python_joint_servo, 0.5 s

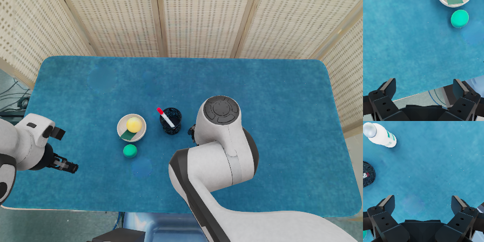R joints 6 -5 20 -142 3 137 18, 416 -44 177, -1 0 -100, -62 -78 1, 85. L joints -9 -43 34 -160 26 120 -29, 300 384 237, 0 0 -100, -21 -98 0, 85. Camera 244 6 876, 35 6 -93, 14 -99 -1
right.servo_j([0.112, -0.084, 0.352, -2.477, 0.045, 2.392, 0.309])
right.gripper.move(0.085)
left.servo_j([-0.152, -0.746, 0.588, -2.793, 0.448, 2.090, -0.514])
left.gripper.move(0.085)

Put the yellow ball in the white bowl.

finish()
